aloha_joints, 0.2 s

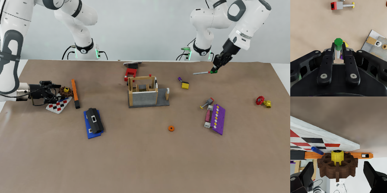R joints -9 29 -19 -110 38 81 18, 428 -448 33, -39 76 -51, -89 -46 -1, 88. L joints -13 -39 12 -158 -16 129 -20, 376 361 167, 18 -34 -92, 47 -79 39, 17. Camera 1073 -34 853, -60 3 -80, 2 100 3
[-0.230, -0.687, 0.216, -2.757, -0.287, 2.253, -0.350, 0.19, -0.155, 0.512, -0.328, -1.922, 0.661, 1.420, 0.312, 1.00]

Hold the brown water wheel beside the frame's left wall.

[-0.221, -0.564, 0.251, -2.673, -0.379, 2.210, -0.482, 0.00, -0.155, 0.512, -0.328, -1.922, 0.661, 1.420, 0.312, 1.00]
